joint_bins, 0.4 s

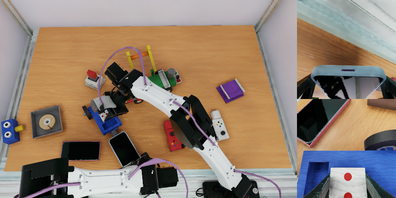R joints 46 144 123 -53 -45 -69, 281 164 56, -38 62 -68, 85 53 0, 36. L joints -84 104 65 -61 -21 62, 90 46 49, 34 21 -92, -53 85 -1, 75. Camera 0 -3 863, 40 -1 -92, -1 -100 1

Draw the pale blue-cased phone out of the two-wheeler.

128 128 128 128 128 128 68 128 121 141 108 128 128 177
